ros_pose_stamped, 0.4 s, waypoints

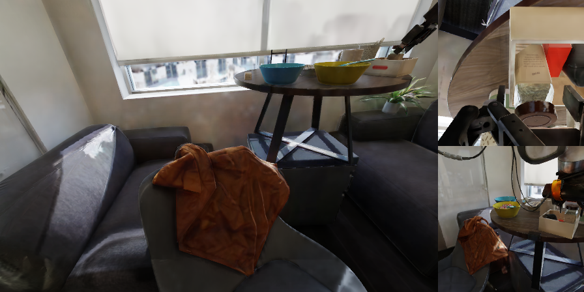R 534 -559 86, 49 0 -87, 3 100 2, 64. Camera 191 530 144, 77 -42 -49, -50 -86 -5
pose: {position: {x: 0.5337, y: -0.5593, z: 0.0856}, orientation: {x: 0.018, y: 0.967, z: 0.006, w: 0.254}}
gripper: {position: 0.0639}

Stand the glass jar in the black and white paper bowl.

pose: {position: {x: 0.5334, y: -0.5603, z: 0.0831}, orientation: {x: 0.024, y: 0.967, z: -0.001, w: 0.254}}
gripper: {position: 0.0640}
